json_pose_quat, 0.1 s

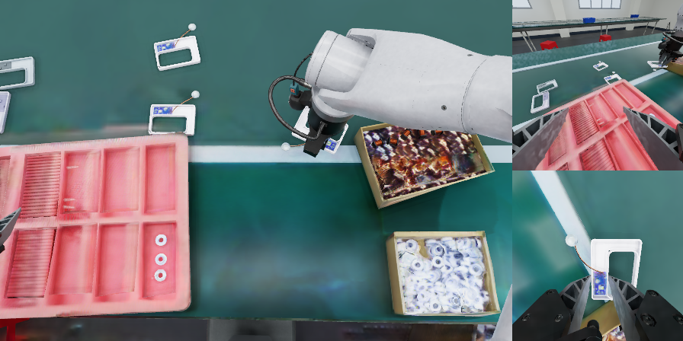R 431 -136 61, 0 -1 -100, 90 -44 0, 24. L 262 386 196, 75 -35 -56, -41 -91 1, 83. Camera 119 -15 831, 30 0 -95, 1 -100 0
{"right": {"position": [0.431, -0.136, 0.061], "rotation": [0.002, 0.850, 0.527, -0.003], "gripper": 0.024}, "left": {"position": [0.262, 0.386, 0.196], "rotation": [0.102, 0.864, -0.186, 0.457], "gripper": 0.083}}

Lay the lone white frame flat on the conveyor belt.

{"right": {"position": [0.468, -0.131, 0.060], "rotation": [-0.001, 0.906, 0.424, 0.000], "gripper": 0.005}}
